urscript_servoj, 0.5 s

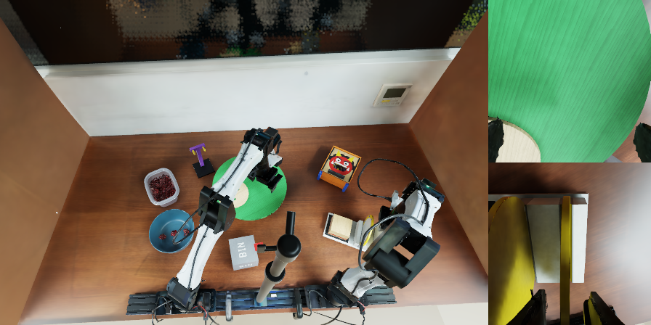R joints -45 92 68 -69 1 -19, 189 -439 119, -4 1 -100, -42 -91 1, 23. L joints -35 142 148 -95 8 5, 377 -30 141, -8 -11 -99, -60 -79 13, 91. Camera -106 41 1012, 55 0 -83, -3 -100 -2
servoj([-0.7926, 1.5995, 1.1883, -1.2072, 0.0189, -0.3382]) # right
rq_move(192) # right
servoj([-0.6033, 2.4777, 2.5807, -1.6641, 0.1328, 0.0858]) # left
rq_move(11) # left

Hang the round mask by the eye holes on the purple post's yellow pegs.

servoj([-0.7935, 1.5463, 1.3171, -1.3254, -0.0246, -0.3326]) # right
rq_move(191) # right
servoj([-0.4647, 2.1133, 1.9675, -1.3072, 0.1175, 0.0100]) # left
rq_move(12) # left
